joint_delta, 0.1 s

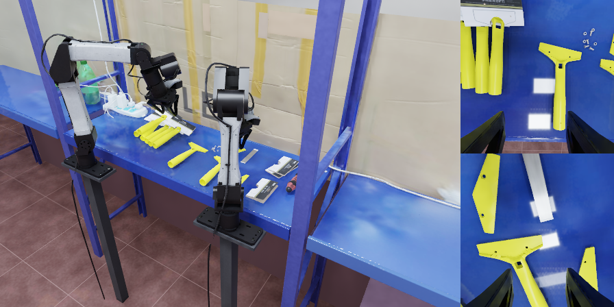R joints 27 102 81 -67 1 42, 299 -162 93, 3 -1 -100, -25 -97 0, 47. L joints -49 86 81 -69 -13 -50, 237 95 183, 35 -5 -94, 3 -100 6, 55. Camera -661 -705 749, 73 43 -54, 51 -86 0

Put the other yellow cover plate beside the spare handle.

R519646647492503626502 L627404481444508656510
